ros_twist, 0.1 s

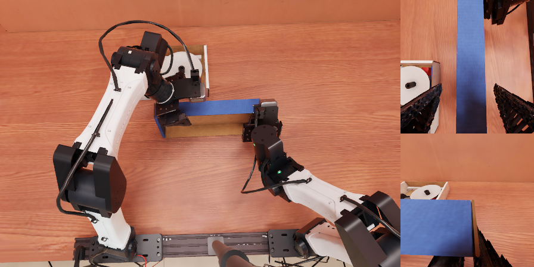R 359 -133 133, 93 2 -35, 3 -100 1, 8. L 356 68 177, -5 -50 -87, -100 0 6, 88. Camera 38 30 885, 33 0 -95, -3 -100 -1

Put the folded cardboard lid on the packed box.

right_twist: {linear: {x: 0.000, y: 0.000, z: 0.000}, angular: {x: 0.00, y: 0.00, z: 0.00}}
right_gripper: {position: 0.000}
left_twist: {linear: {x: 0.000, y: 0.000, z: 0.000}, angular: {x: 0.00, y: 0.00, z: 0.00}}
left_gripper: {position: 0.088}
